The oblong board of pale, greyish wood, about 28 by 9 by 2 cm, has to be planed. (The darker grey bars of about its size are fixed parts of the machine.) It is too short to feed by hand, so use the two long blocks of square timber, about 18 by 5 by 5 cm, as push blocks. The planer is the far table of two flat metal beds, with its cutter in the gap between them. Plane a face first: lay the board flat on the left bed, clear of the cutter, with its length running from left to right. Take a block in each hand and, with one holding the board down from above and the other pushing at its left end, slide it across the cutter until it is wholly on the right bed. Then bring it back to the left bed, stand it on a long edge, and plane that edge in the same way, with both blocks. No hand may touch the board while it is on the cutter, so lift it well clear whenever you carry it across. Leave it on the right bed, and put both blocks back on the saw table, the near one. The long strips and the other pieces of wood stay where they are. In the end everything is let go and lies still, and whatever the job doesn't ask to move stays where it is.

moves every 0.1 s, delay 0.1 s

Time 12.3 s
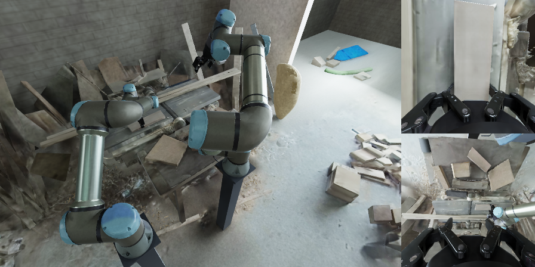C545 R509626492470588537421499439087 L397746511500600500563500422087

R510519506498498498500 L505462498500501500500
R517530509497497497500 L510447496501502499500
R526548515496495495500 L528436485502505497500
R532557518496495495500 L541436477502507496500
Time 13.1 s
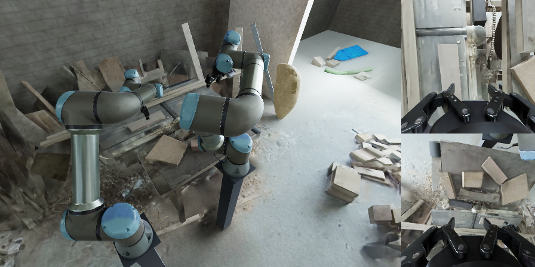C545 R528660502476594525429501430077 L422711496509600502551497414087

R537567520495494494500 L569484461503511493500
R537567521495494494500 L569490461504511493500
R536567520495494494500 L569496460503511493500
R536567520494494494500 L569496460503511494500
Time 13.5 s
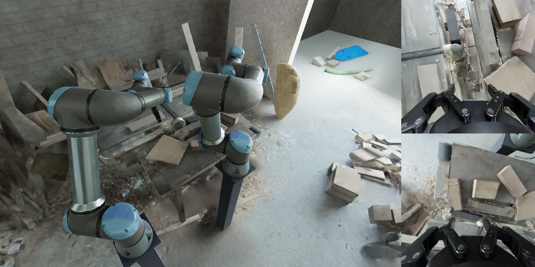C545 R541685510482597517434501425077 L447707481518598504538497408087

R532564517495494495500 L568496460503510494500
R529562515495495496500 L569497460503510493500
R520547510497497497500 L569497460503511493500
R515533508498498497500 L569497460503511493500
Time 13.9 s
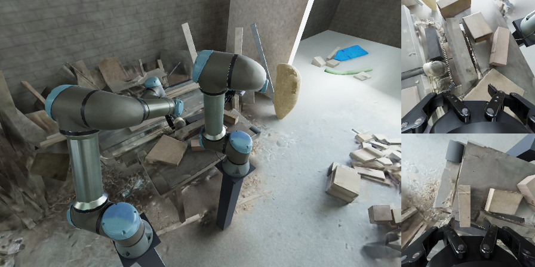C545 R552707516487599511439500421077 L472707466526596504525497403087

R507515503 L567497461503511494500
R504507501 L565498462503510493500
L555505468503509494500
L547513472503507495500
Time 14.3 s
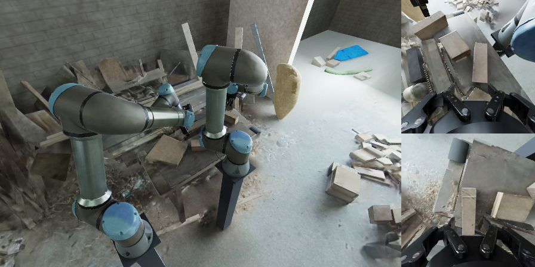C545 R554710516488599510440501420077 L496708452534594503512499401087

L531516482502505497500
L521516488501503498500
L508508495
L504503497
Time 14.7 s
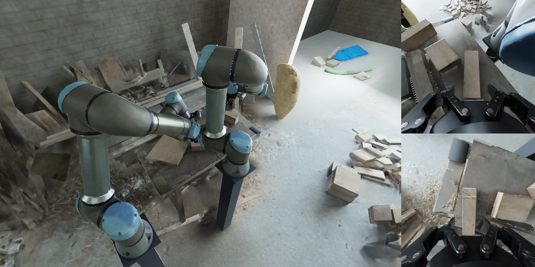C545 R554710517488599510440501420077 L504713447537593503508500400087

hold
L502498500
L502498500
L501499501
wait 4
L501502500
L501505500
R500501500 L502517499
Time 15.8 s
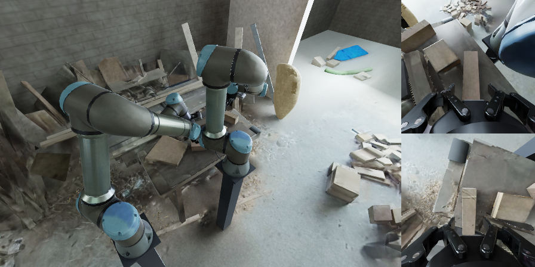C545 R554710516488599510440501420077 L505713447537593503508501400087

L503529498
R500509500 L502535498
R500516500 L501535498
R500527500 L500528499
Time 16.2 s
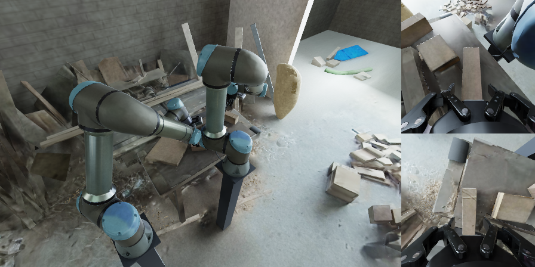C545 R554713516488599510440501420077 L505724447537593503508501400087

R500532500 L500522499
R500531500 L500512499
R500527499 L499507498
R500517500 L499503499499500500460
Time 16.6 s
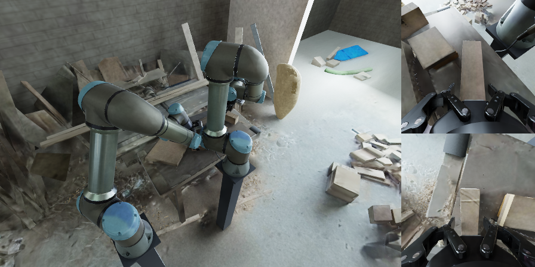C545 R554724517488599510440501420077 L506729447537593503508501400087

R500512500 L499502499499500500460
R500504500499499500460 L500501499499500500460
R500502500499499500460 L500500499500500501460
R500499500500499500460 L500500499500500501460
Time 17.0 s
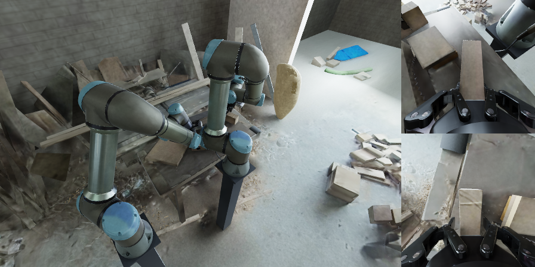C545 R554727516488599509440500420061 L505729446537593503508500400057

R500499501501500500460 L500499499500500500460
R499498501500500500460 L500498499500500500460
R499498501500500500460 L500498499
R500497501500500500460 L500488500
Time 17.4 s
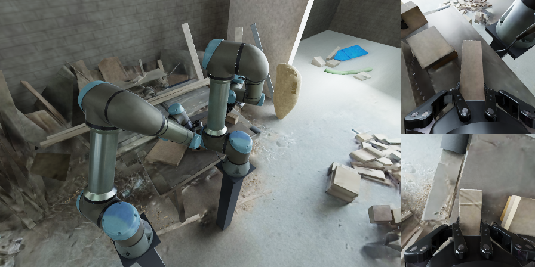C545 R554727516488599509440500420047 L505729446537593503508500400057

R500498500 L500479501
R500495500 L496461502
R500492500 L491451503
R499476501 L473448506500497499490
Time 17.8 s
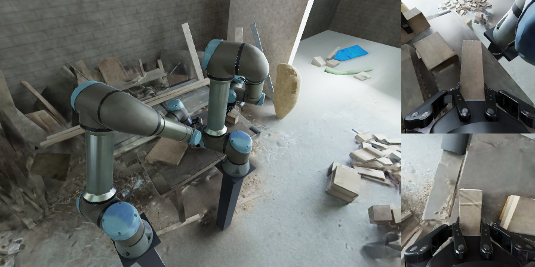C545 R554725516488599509441500420047 L504718446537593503508500400057

R498463502 L459453509500495499490
R487452503501496500490 L439468512500493500490
R476453503501493499490 L431478514501493500490
R454463504501487499490 L424491515500492500490
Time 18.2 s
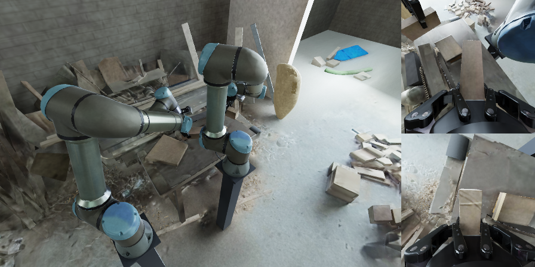C545 R550711516488599509444500417047 L485705450536593505515500401057

R441473506500484498490 L423496514500492500490
R426487506500480498490 L422499514500491500490
R423494507500479498490 L422498515501491500490
R421500506500479498490 L423498515500491500490
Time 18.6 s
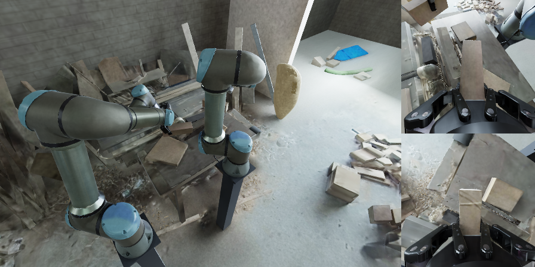C545 R526704518488599506464501407047 L456704455536593510526500403057

R421499507500479498490 L423500515500492500490
R421499506500479498490 L423500514500492500490
R421499507501479498490 L422500514500492500490
R421500507501478498490 L422500514500492500490
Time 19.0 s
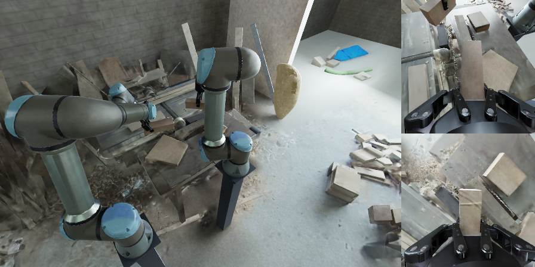C545 R497704521490599503490502401047 L428704460534593513536500407057

R421500506500478498490 L422500515500492499490
R421500506500478498490 L423500515500491499490
R421500506500479498490 L422500515500491500490
R421500506500479498490 L423501514500491500490
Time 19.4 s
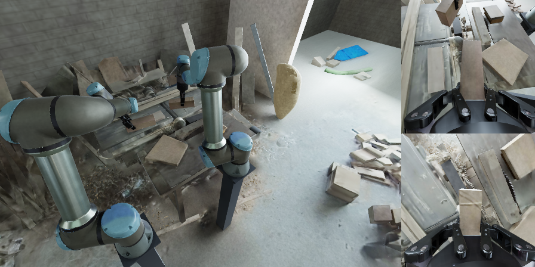C545 R468704523492600501518502402047 L399704466533593517546500411057

R421500506500479498490 L422501514500492500490
R422500506500478498490 L423501514500492500490
R422500506500478498490 L423500514500492500490
R427503505500480498490 L430504513500492500490
